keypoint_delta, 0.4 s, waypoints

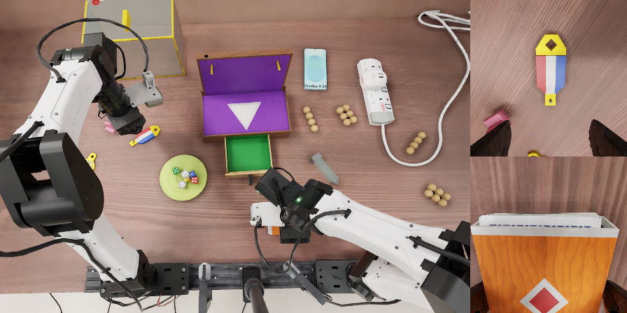R 129 759 74, 1 100 0, -2 0 100, 74. L -265 686 308, 0 100 -1, 55 -1 -83, 54. Camera 785, -1 95 30, 100 1 0

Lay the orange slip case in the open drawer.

R497477503488504520489497499 L500500500502500496498500504
